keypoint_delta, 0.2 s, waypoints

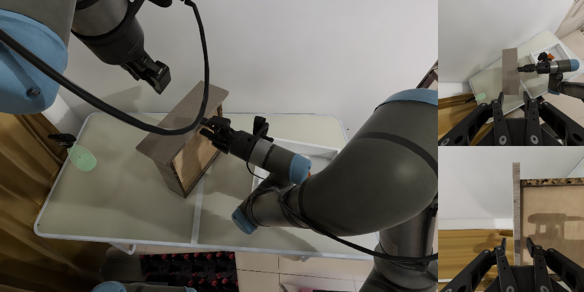R -86 557 467, -84 0 54, 0 100 0, 50. L -151 293 363, 2 92 38, 82 21 -54, 50. Camera 853, -5 82 57, 100 7 0

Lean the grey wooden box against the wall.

R489501507499518499499481499 L501500499502500500495498504
